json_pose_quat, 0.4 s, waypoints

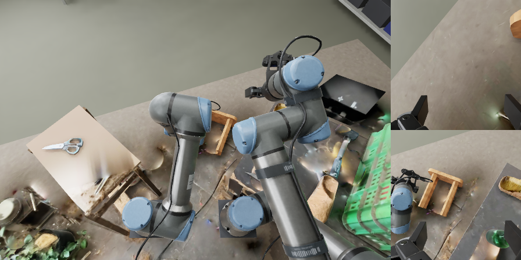R 376 -263 844, 47 -2 -88, 0 -100 2, 88. L 643 34 294, 54 30 -79, -26 -83 -49, 87. Camera -88 -24 1460, 47 1 -88, 0 -100 -1
{"right": {"position": [0.376, -0.263, 0.844], "rotation": [0.010, 0.970, 0.002, 0.243], "gripper": 0.088}, "left": {"position": [0.643, 0.034, 0.294], "rotation": [0.214, -0.924, 0.198, -0.247], "gripper": 0.087}}

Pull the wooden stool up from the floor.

{"left": {"position": [0.535, -0.033, 0.170], "rotation": [0.250, -0.896, 0.227, -0.290]}}
